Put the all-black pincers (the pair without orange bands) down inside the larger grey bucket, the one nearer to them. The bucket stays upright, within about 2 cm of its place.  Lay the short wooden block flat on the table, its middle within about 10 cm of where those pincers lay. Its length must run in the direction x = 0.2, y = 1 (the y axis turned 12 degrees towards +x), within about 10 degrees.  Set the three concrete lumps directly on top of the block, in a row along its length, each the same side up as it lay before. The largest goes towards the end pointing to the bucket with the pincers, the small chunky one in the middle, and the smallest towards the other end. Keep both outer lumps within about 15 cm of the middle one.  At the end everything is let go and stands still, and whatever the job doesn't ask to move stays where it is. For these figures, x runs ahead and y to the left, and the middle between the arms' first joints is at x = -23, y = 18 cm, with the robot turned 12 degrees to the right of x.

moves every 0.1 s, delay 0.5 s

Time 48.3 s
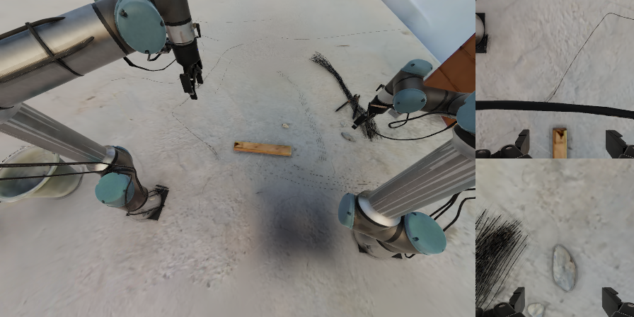C560 R652671391499600502414500448088 L457601378500600500513500599087

hold
hold
hold
hold
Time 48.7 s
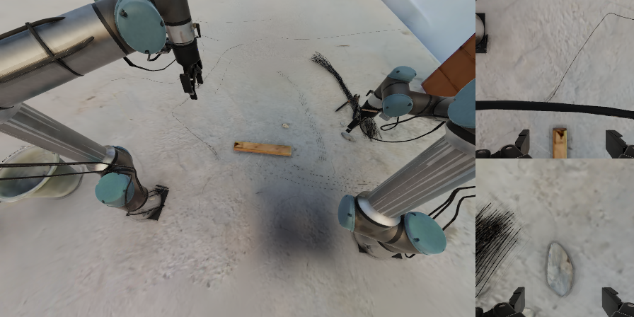C560 R651675391500600500416500446088 L457601378500600500513500599087

hold
R502504498500500500479
R504509496500499500479
R506515494500499499479
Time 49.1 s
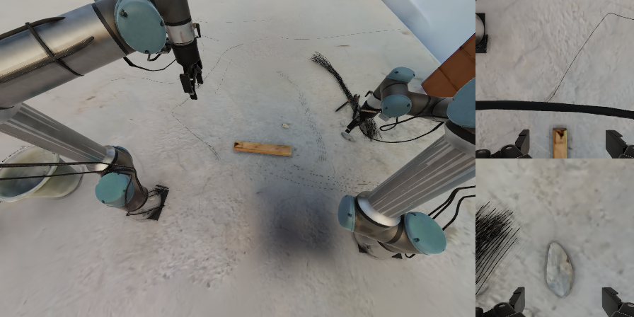C560 R650676391500600500416500445088 L457601378500600500513500599087

R508518492
R507515493499499499490
R506517494
R505518495
R504521496
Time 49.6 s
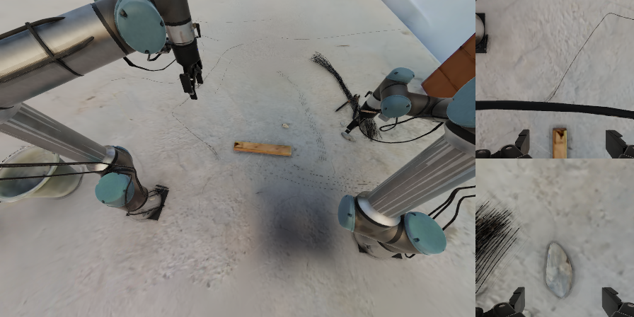C560 R651677390500600500417500445077 L457601378500600500513500599087

R504523497
R503518498
R502516498
R502513499
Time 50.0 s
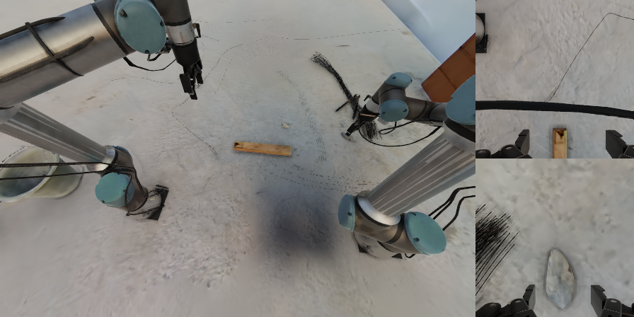C560 R652681389500600500417500444067 L457601378500600500513500599087

R501511499
R501508500
R501504500500500500460
R501500500500500500460
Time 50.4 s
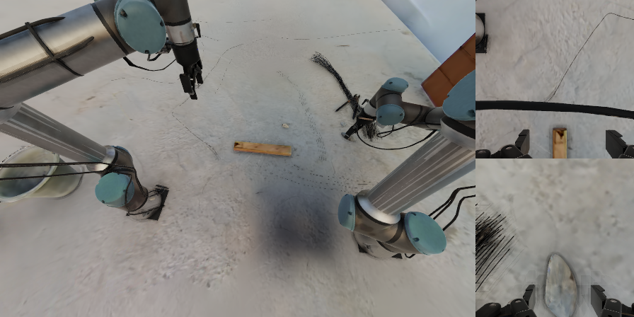C560 R653686388501600499417500444067 L457601378500600500513500599087

R501497500500500500460
R501495500
R501493500500500500460
R501491500500500500460
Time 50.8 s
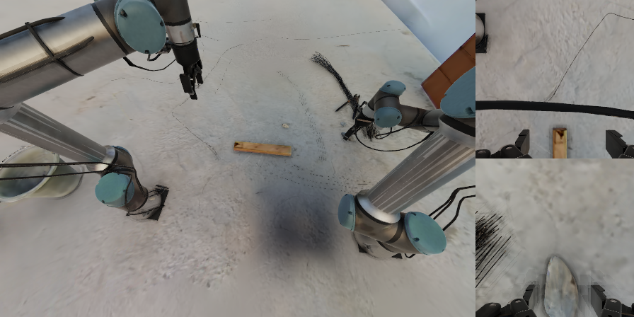C560 R653688388501600499417500444067 L457601378500600500513500599087

R499484502501500500461
R497477503501500500461
R488469507501500500461
R480463510
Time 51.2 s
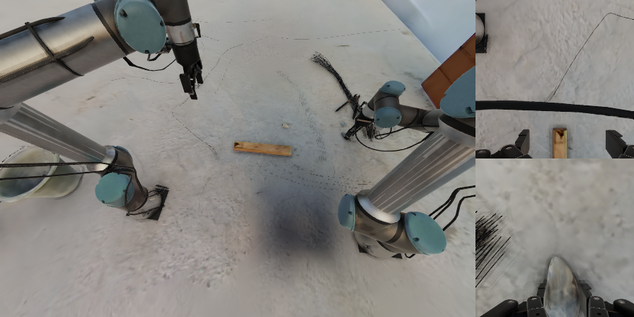C560 R653688388500600499417500444041 L457601378500600500513500599087

R473460513
R469458515
R475467512
R482477509
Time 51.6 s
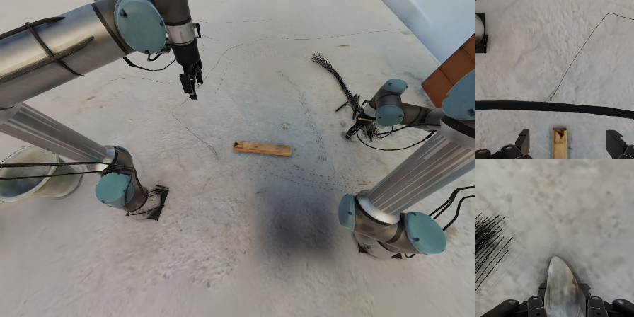C560 R652683388501600499417500444040 L457601378500600500513500599087

R490486505
R495492503
R497495502
R499497501
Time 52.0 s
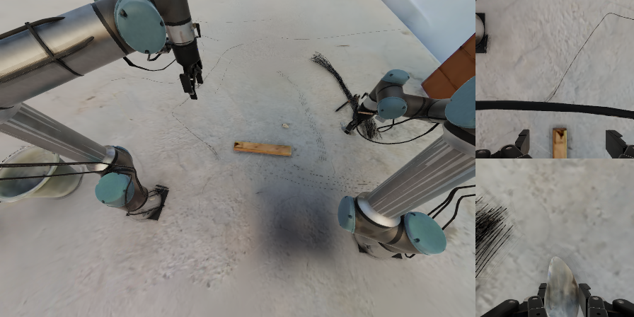C560 R645675391501600500417500444040 L457601378500600500513500599087

R499498501
hold
hold
hold
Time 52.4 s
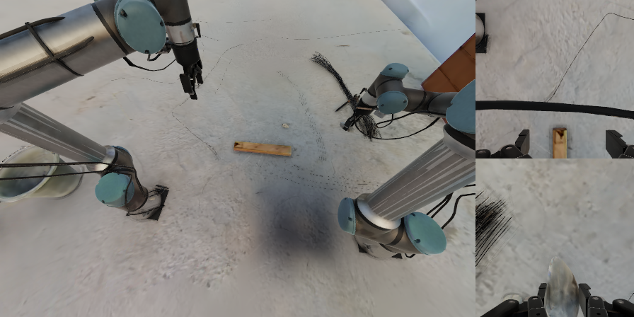C560 R644672392501600500417500444040 L457601378500600500513500599087

hold
R494500502500499500490
R477500508500495500490
R449499517500489500490
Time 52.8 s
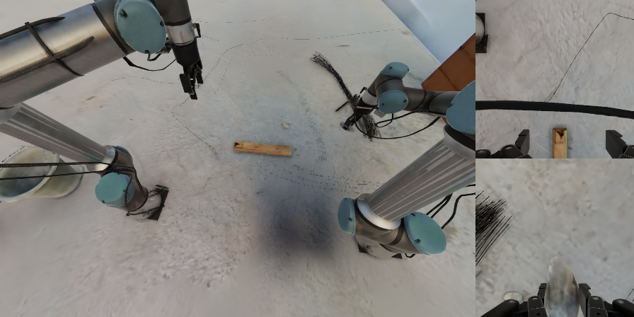C560 R643672393501600500417500444040 L457601378500600500513500599087

R415500525499482500490
R378500528499475500490
R395501522499479500490
R369501518500474500490
R345502508500470500490
R371502504500476500490
R345503491500471500490
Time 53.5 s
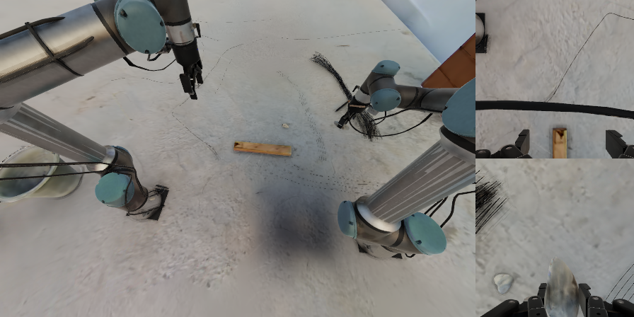C560 R626671398501600500425500433040 L457601378500600500513500599087

R384503489499479500490
R358504475499474500490
R392503478499480500490
R366504462500476500490
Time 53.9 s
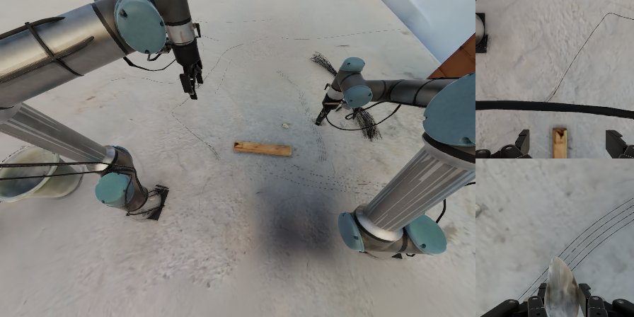C560 R597671403501600500440500420040 L457601378500600500513500599087

R398504468500482500490
R376505452500478500490
R407505461500483500490
R392506447500480500490
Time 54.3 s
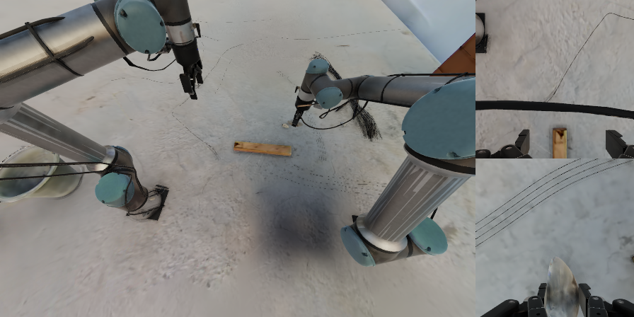C560 R566671400500600500457500410040 L457601378500600500513500599087

R389506438499479500490
R412505449499483500490
R418505447499484500490
R438505458500488500490
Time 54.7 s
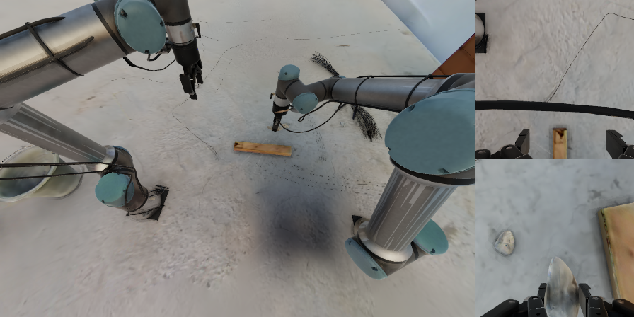C560 R538672392500600500473500404040 L457601378500600500513500599087

R458504470500491500490
R474504480500494500490
R486503489500497500490
R494503494
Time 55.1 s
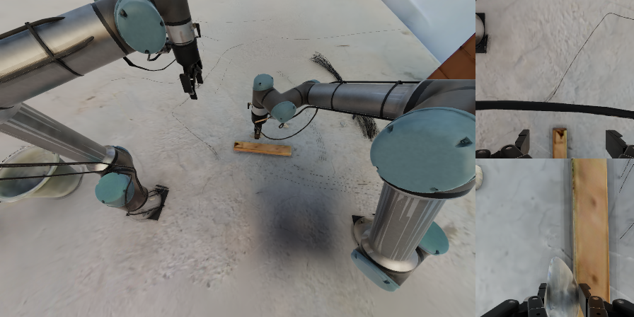C560 R512673378500600500489500401040 L457601378500600500513500599087

R497502497
R499502499
hold
hold
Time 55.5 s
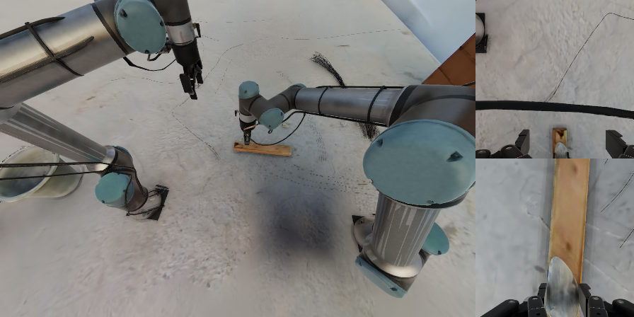C560 R504673373500600500495500400040 L457601378500600500513500599087

hold
hold
hold
hold
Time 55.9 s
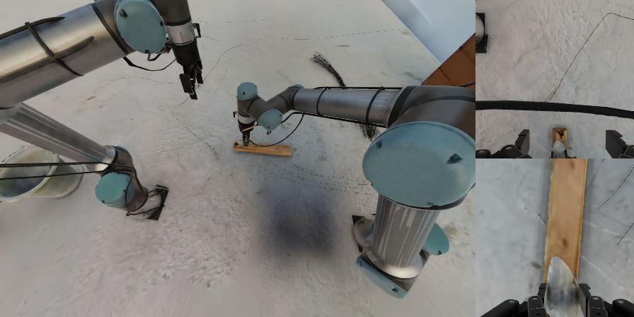C560 R503673372500600500495500400040 L457601378500600500513500599087

R501506501
R501512502
R501517503
R501518503
R501517503
R501515502
R501512501
R501509500
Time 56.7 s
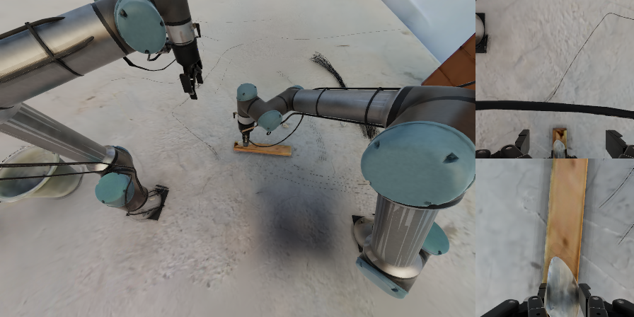C560 R503675372500600500496500400040 L457601378500600500513500599087

R501506500499500499518
R501504500499500499518
R500502500499500499518
R500500501500500500518
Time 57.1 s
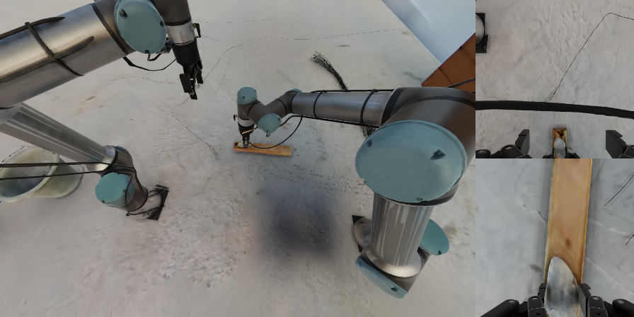C560 R504679373500600500496500400040 L457601378500600500513500599087

R500500501500500500517
hold
hold
hold
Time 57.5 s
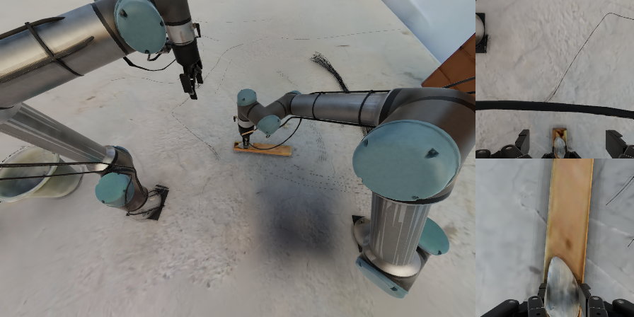C560 R504681373500600500496500400041 L457601378500600500513500599087

hold
hold
hold
hold
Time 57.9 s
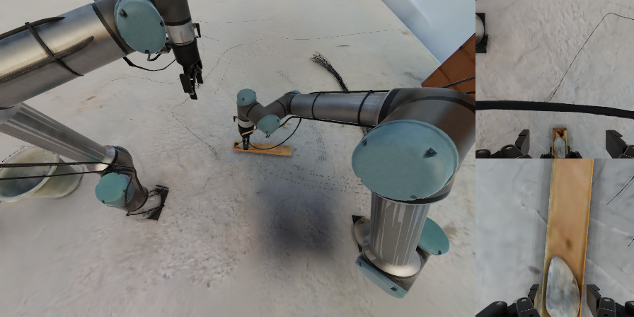C560 R504681373500600500496500400058 L457601378500600500513500599087

hold
R501491500
R502482501
R506471506
R510461510
R515457516
R519456520
R516466517
R512476512
R507486507
R504492503
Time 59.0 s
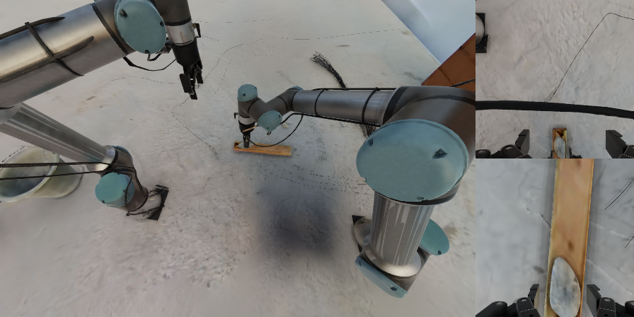C560 R505674375500600499496499400058 L457601378500600500513500599087

R502496501
hold
hold
R498502499
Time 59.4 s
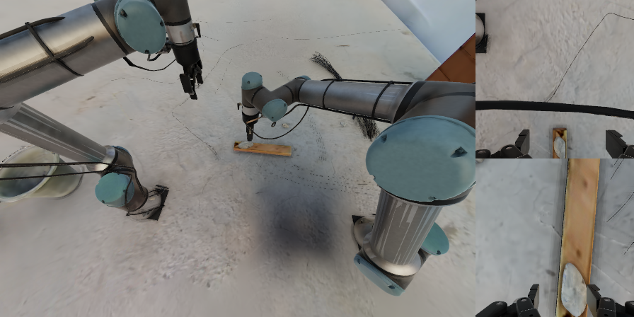C560 R509667378500600499496499400058 L457601378500600500513500599087

R498503499
R498503499
R498503499
R499503499
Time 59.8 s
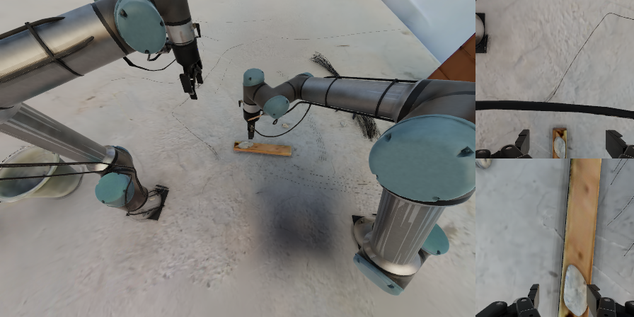C560 R510665379500600500496500400058 L457601378500600500513500599087

R500502499
hold
hold
hold
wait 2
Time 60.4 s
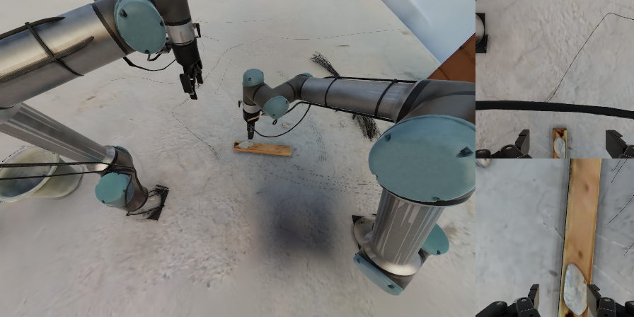C560 R509666379500600500496500400058 L457601378500600500513500599087

R514502513500506500500
R550509544500522500500
R598519580500542500500
R592517575500539500500
R626523589500551500500
R598518566500538500500
R615520567501544500500
R603518555501538500500
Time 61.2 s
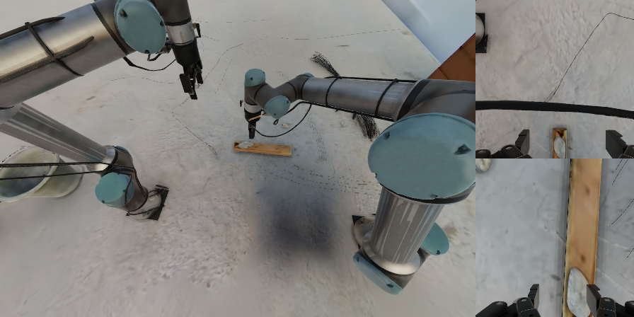C560 R516667384500600499486499401058 L457601378500600500513500599087

R579514540501529500500
R554509526500519500500
R530505514500511500500
R515502507500506500500
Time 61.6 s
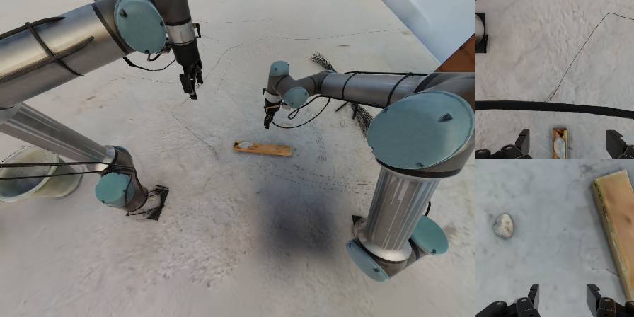C560 R542672403500600499451500413058 L457601378500600500513500599087

R507501504
R503501502
R502500501
R500500501
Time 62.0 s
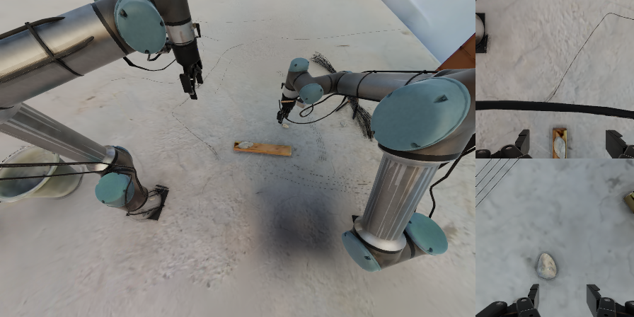C560 R561675412500600500432500427058 L457601378500600500513500599087

hold
hold
hold
hold
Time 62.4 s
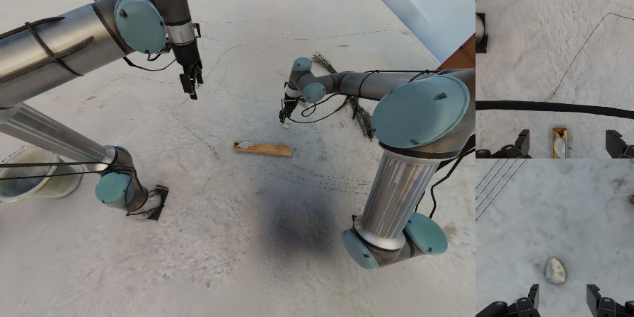C560 R563675413500600500430500429058 L457601378500600500513500599087

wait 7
R503506499
R506511498500499500500
R508516497
R510520497
R510522498
R508524498
R507525499
R506525499
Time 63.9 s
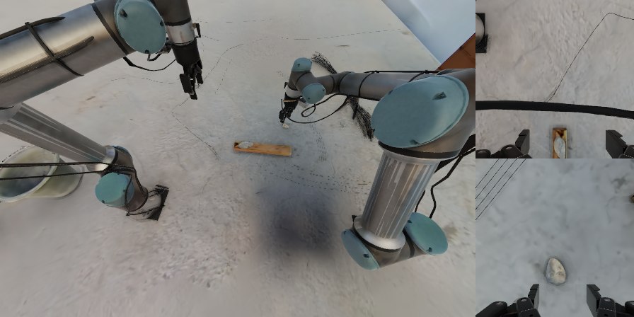C560 R563677412500600500431500428058 L457601378500600500513500599087

R505522500
R503519500
R502514500
R502511500
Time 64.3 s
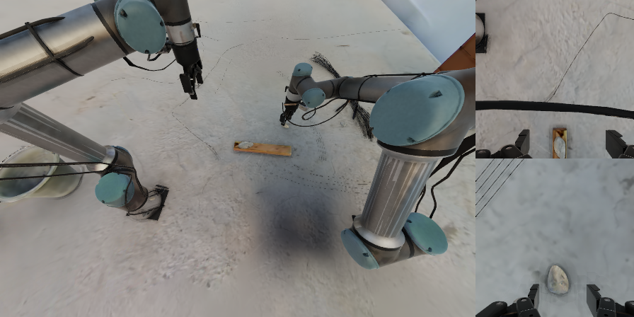C560 R565682412500600500431500428058 L457601378500600500513500599087

R502505500500499500460
R502501500500499500460
R502497500500499500460
R501495501
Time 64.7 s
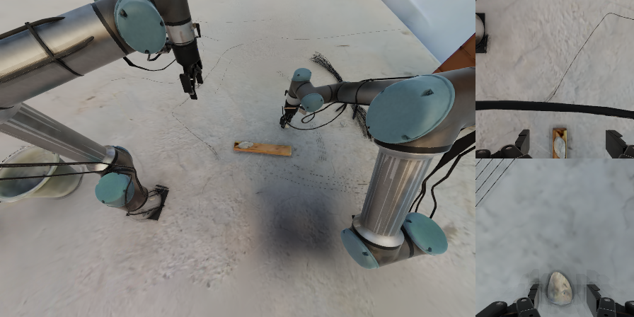C560 R565687412500600500431500428058 L457601378500600500513500599087

R501493500500500500460
R501492501500500500468
R499484500501501501471
R497477498501501501471
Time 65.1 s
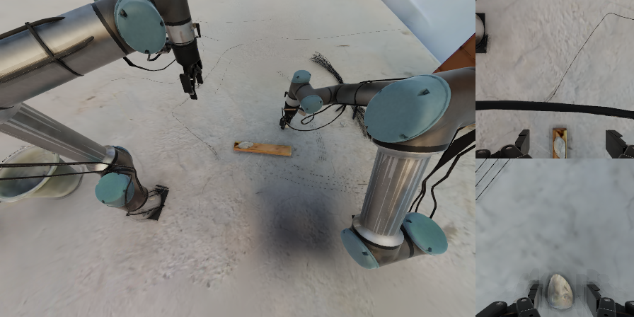C560 R566688412500600500432500427040 L457601378500600500513500599087

R489469492501501500471
R482462487
R476459482
R473457480
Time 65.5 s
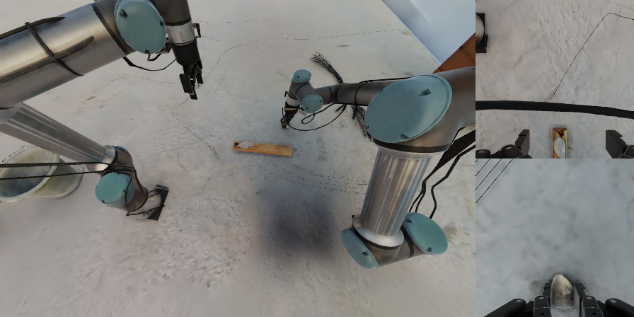C560 R566687411500600499432500427029 L457601378500600500513500599087

R479467484
R485477489
R492486494
R496492497
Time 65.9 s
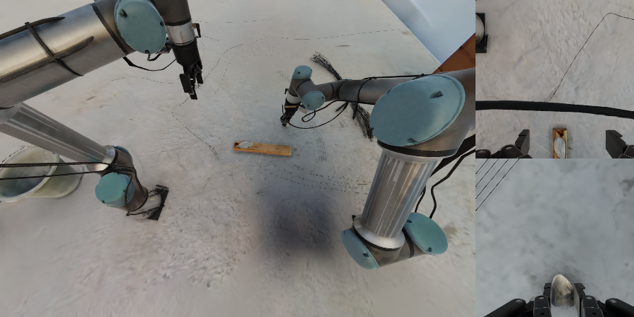C560 R563680409500600500431500427029 L457601378500600500513500599087

R498495499
R499497500
hold
hold
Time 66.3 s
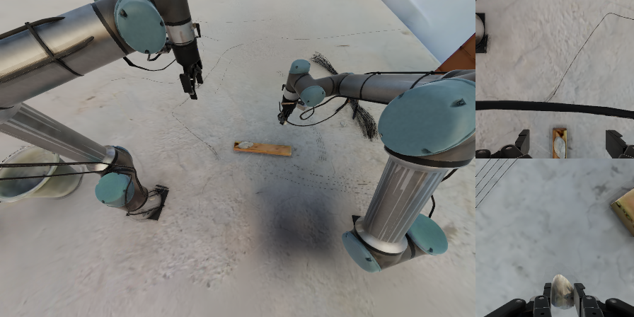C560 R558673406500600500431500427029 L457601378500600500513500599087

hold
hold
hold
hold
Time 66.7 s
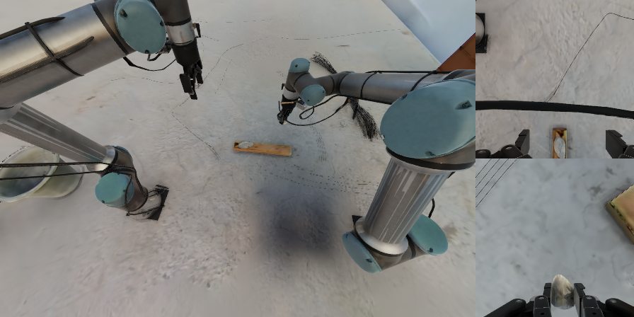C560 R557671405500600500431500428029 L457601378500600500513500599087

R478502480500493500490
R433504433499480500490
R395507381499466500490
R404505390499469500490
R429504413500476500490
R443504422500480500490
R464503447500487500490
R476502463500491500490
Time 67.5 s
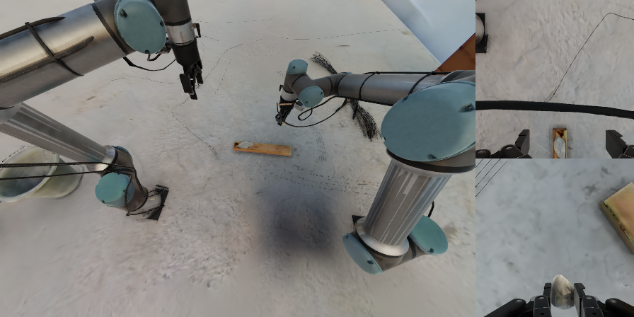C560 R548672398500600500438500422029 L457601378500600500513500599087

R486501478500494500490
R493500488500497500490
R497500494
R499500496
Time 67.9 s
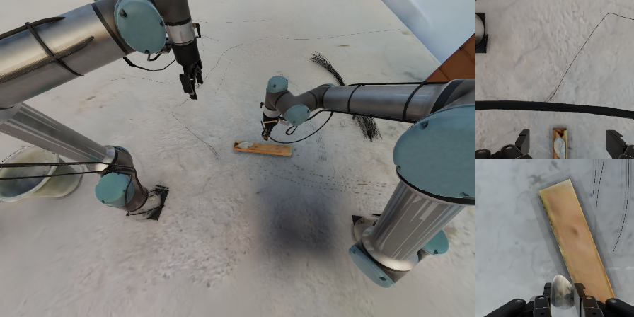C560 R530673376500600500456500410029 L457601378500600500513500599087

R499500498
hold
hold
hold
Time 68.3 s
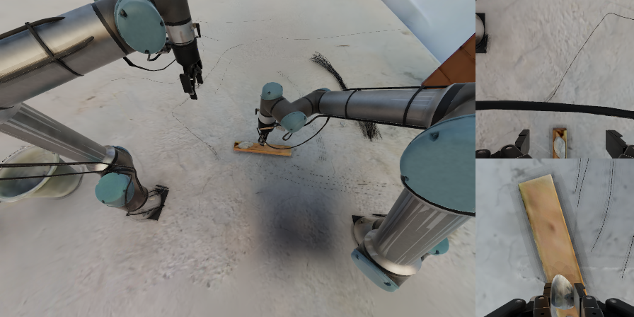C560 R526673371500600500460500408029 L457601378500600500513500599087

hold
R501506501
R501512500
R501518500
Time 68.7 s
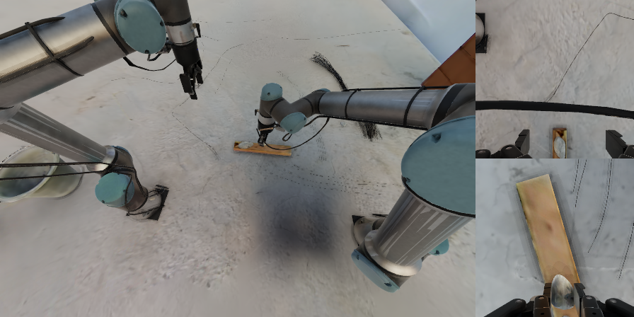C560 R526673370500600500460500408029 L457601378500600500513500599087

R501519500
R501518500
R501516500
R501513500
R501511500
R501508500499500500527
R501505500499500500527
